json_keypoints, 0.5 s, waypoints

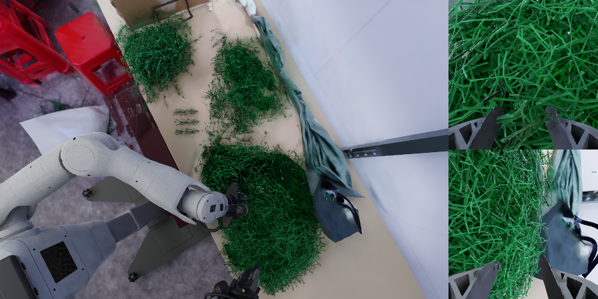R 481 -336 262, 73 18 -66, 67 1 75, 36. L 564 -165 169, 45 -40 -80, -66 -75 0, 37. Camera 565 -10 1029, 4 7 -100, 86 -51 0
{"right": {"points": [392.9, -358.0, 340.6, 462.1, -336.3, 241.0, 499.4, -335.8, 282.7]}, "left": {"points": [510.2, -117.4, 264.4, 545.2, -186.9, 168.7, 583.1, -143.7, 168.4]}}

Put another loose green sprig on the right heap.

{"right": {"points": [393.6, -357.4, 341.8, 461.6, -336.2, 241.1, 500.0, -335.2, 283.5]}, "left": {"points": [509.6, -119.1, 264.1, 536.4, -198.1, 167.9, 591.9, -133.3, 168.0]}}
